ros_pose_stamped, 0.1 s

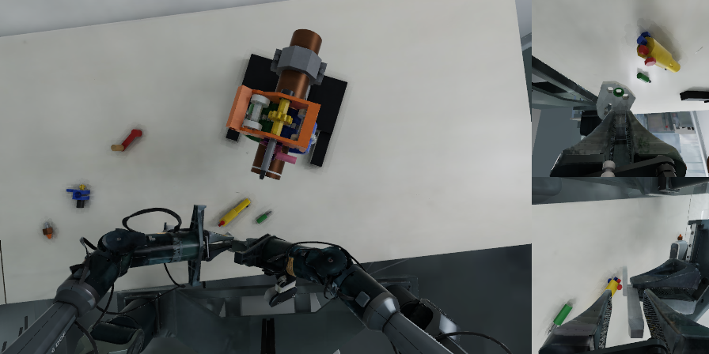R 162 44 101, 8 75 -66, 8 65 76, 36. L 170 84 91, -9 -76 -64, 99 -12 1, 13. Camera 296 -17 696, 2 1 -100, -5 -100 -1
right_pose: {position: {x: 0.1620, y: 0.0441, z: 0.1007}, orientation: {x: 0.055, y: 0.908, z: 0.415, w: 0.019}}
right_gripper: {position: 0.0363}
left_pose: {position: {x: 0.1700, y: 0.0838, z: 0.0906}, orientation: {x: 0.680, y: 0.598, z: -0.315, w: 0.285}}
left_gripper: {position: 0.0128}

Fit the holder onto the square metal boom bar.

right_pose: {position: {x: 0.1651, y: 0.0479, z: 0.1036}, orientation: {x: 0.051, y: 0.906, z: 0.419, w: 0.027}}
left_pose: {position: {x: 0.1702, y: 0.0840, z: 0.0906}, orientation: {x: 0.680, y: 0.598, z: -0.315, w: 0.285}}
left_gripper: {position: 0.0000}
